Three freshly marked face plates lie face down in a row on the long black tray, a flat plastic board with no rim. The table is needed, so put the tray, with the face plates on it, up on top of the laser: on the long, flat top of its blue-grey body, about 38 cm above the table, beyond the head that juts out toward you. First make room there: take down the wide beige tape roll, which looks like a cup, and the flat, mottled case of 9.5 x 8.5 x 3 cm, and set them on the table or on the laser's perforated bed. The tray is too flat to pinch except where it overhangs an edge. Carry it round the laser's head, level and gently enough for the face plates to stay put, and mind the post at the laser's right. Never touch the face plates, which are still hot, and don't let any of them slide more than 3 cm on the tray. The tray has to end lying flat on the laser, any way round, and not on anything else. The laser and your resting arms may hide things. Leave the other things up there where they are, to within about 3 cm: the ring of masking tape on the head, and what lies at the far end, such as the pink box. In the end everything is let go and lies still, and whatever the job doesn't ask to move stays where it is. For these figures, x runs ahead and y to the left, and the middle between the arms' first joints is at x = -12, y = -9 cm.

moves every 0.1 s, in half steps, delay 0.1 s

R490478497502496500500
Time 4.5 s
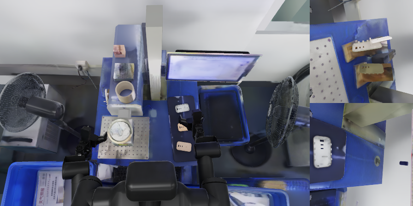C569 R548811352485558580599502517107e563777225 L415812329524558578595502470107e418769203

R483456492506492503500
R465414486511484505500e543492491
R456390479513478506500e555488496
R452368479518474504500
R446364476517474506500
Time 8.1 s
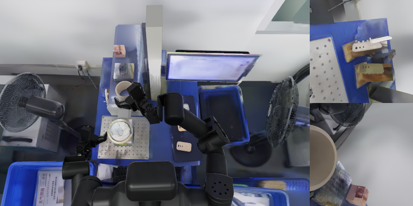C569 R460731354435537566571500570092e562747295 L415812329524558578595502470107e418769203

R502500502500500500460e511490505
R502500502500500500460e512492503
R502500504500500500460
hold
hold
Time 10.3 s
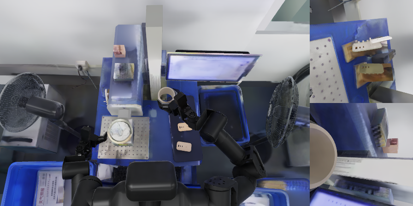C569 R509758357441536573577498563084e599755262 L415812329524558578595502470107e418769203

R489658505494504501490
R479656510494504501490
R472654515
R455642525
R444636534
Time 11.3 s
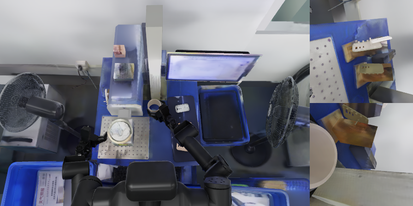C569 R494822368443537573579501561084e571772260 L415812329524558578595502470107e418769203

R498528500
R498512502
R498504502
hold
hold
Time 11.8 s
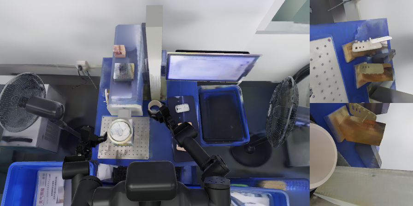C569 R494827369443537573579500561084e568772261 L415812329524558578595502470107e417769203

hold
R498498500500500498523 L499480510500506500500
R498496500500500500523 L498458518502510498500
R505478490500500500521 L492414539506518499500
R514462481500500500508 L491388549506524497500e421488560
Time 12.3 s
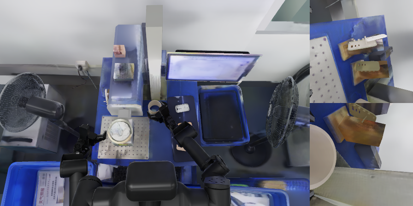C569 R494826368443538573579500561102e570772260 L416807331529557577593501464107e413769207

R531436459497494494500 L485364563508528497500e409482580
R543420440491488489500 L485362563508530499500
R544444432485474476500 L485358565508530499500
R540484430478464465500 L483360565508530497500
R539502434474460461500 L483360565508528497500
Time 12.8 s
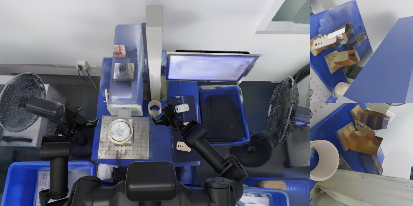C569 R502815355440552561570498571106e587766257 L415776344551552568580499440107e393763227

R539500434474458461500 L483362565508528497500
R537504438474458459500 L497366566506532497500
R537508440475458457500 L506368569506536497500
R527522455481458456495 L538382571504542498500
R520538468487458454495 L564396574504546500500
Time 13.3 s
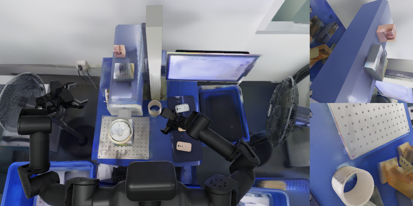C569 R511818338449583522538499593106e595753271 L415743360572547551558499419107e381746255

R511556475491458451490 L597422571502550504500
R506564483494458449493 L613438569502550504500
R504560486495462455491 L622456560500548504500
R505554490496466459494 L618462557500546504500
R509540493497476470495 L590472542500534504500
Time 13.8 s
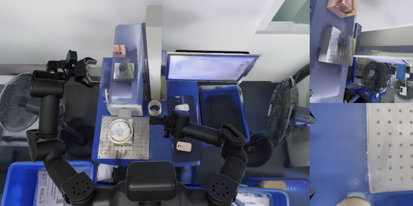C569 R513832332482598502502498600094e584745288 L440727375586548516518500402107e390730286

R505528494498484480500 L565478531500522502500
R506512501499494490500 L526488517500510502500
R502504500 L509496507e501482506
Le490490497
L496504500
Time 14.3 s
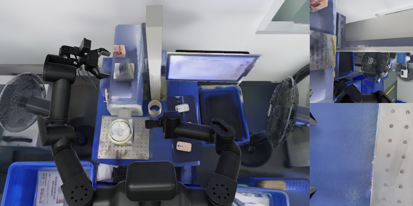C569 R514836331494600499492500600091e576743293 L451724381587550504504500400107e401722298

hold
hold
hold
hold
L514510502
L528524501500504500500
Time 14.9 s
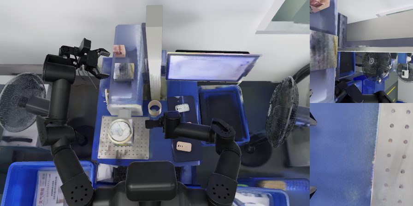C569 R514836331495600499492500600091e576743293 L451724381586550504504500400107e401722298

L542540501
L546548501498504500500
L544548499
L544546499e504514498
L538542498e502512496
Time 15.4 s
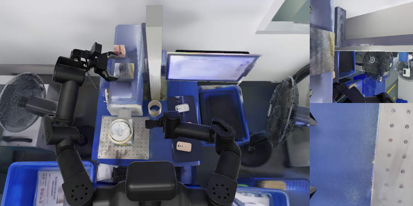C569 R514836331495600499492500600091e576743293 L461733381587549502502500400107e404726298

L530542497
L518524498500500500460
L508508499500502500460
L500500500500500500460
L500504500500500500460
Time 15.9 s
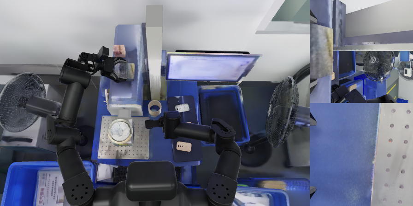C569 R514836331495600499492500600091e576743293 L466738381587550501501501400086e405729298

L500504500500500500460
L500504500498500500460
hold
hold
hold
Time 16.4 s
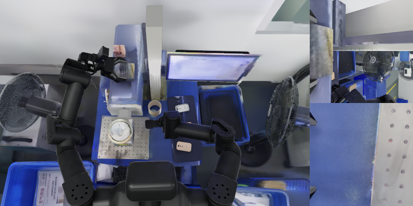C569 R514836331495600499492500600091e576743293 L466738381587549501501501400087e404728298

hold
L496482500
L492462499
L456444493502492500490
L423436483504486500490
L388460474504478500490
L375488466504476498490
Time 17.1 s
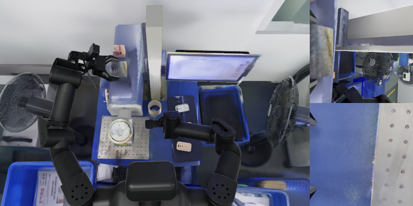C569 R514836331495600499492500600091e576743293 L455730379586550507509499400087e397726293

L365510461502474500490
L368514459502472500490
L385538451502472500490
L398564442500472500490
L433596436500478500490
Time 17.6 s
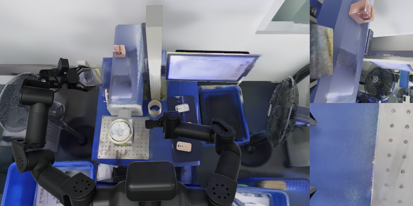C569 R514836331495600499492500600091e576743293 L424736369582549529533500406086e378729271

L459612437500482502490
L487628436498486502490
L501630438498488500490
L511630439498490500490e502536426
L511628439498490500490e511548433
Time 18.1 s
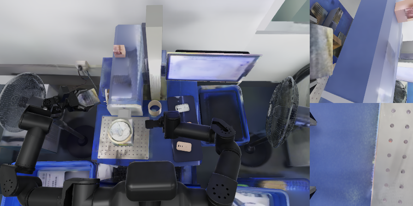C569 R514836331495600499492500600091e576743293 L417765354576550541547501412086e370732247

L513624441500488498490
L510624443500488498490
L524622446500492498490
L533622453500492498490
L557620460
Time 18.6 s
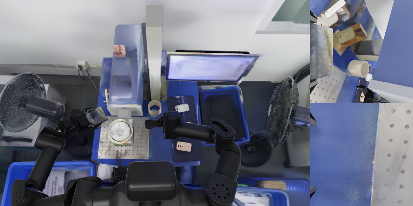C569 R514836331495600499492500600091e576743293 L421797341572550548555501417086e376744233

L570614466
L565604479
L548598487
L524572499
L510548503
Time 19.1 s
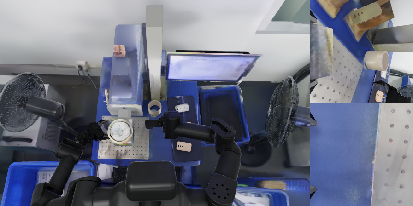C569 R514836331495600499492500600091e576743293 L434826333572550549556500417086e387758231

L501526510
L501520506
L501506506
L500500504
hold
